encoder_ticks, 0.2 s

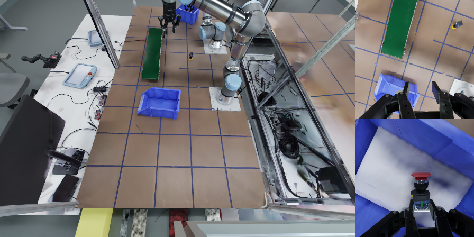R joints 16 -67 100 -124 -89 13, 287 -909 85, 0 0 -100, -100 -4 0, 34. L joints -98 -95 -66 -109 90 65, 487 177 466, 0 0 -100, -95 -32 0, 50. Camera 446 1133 1019, -3 -48 -88, -100 -1 4
2225,1291,3182,636,1031,2197,34,935,971,1298,812,3076,2788,50

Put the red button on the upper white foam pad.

2226,1301,3192,617,1031,2198,54,935,971,1298,812,3076,2788,51
